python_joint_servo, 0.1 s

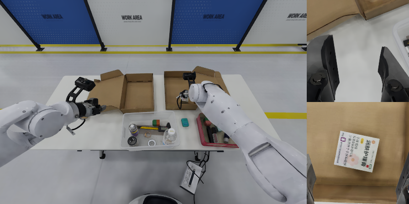R joints -24 -79 34 -39 -36 21 44, 687 -176 96, 61 2 -79, 2 -100 -2, 82. L joints 14 -19 -7 -107 7 14 -34, 520 281 221, 66 -25 -71, -36 -93 0, 40. Camera 214 24 682, 58 2 -82, 1 -100 -1
right.servo_j([-0.426, -1.378, 0.599, -0.688, -0.635, 0.370, 0.760])
right.gripper.move(0.082)
left.servo_j([0.251, -0.332, -0.125, -1.861, 0.126, 0.246, -0.595])
left.gripper.move(0.040)

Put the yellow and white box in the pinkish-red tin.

right.servo_j([-0.427, -1.382, 0.602, -0.680, -0.634, 0.368, 0.757])
right.gripper.move(0.083)
left.gripper.move(0.041)
